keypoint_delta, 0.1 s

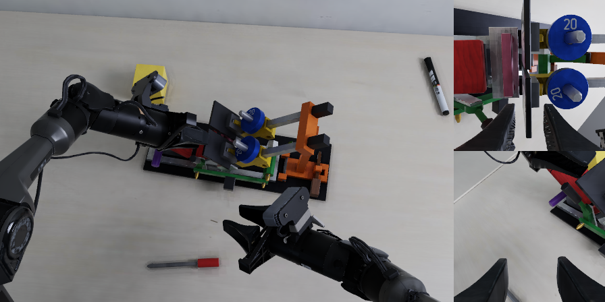R 19 794 229, -80 40 45, 60 40 70, 39. L -55 802 381, 78 63 5, 63 -77 -12, 24. Camera 951, 0 91 41, 100 0 0

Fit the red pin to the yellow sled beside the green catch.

R495525497495513459485504481 L500500500503496500497503501
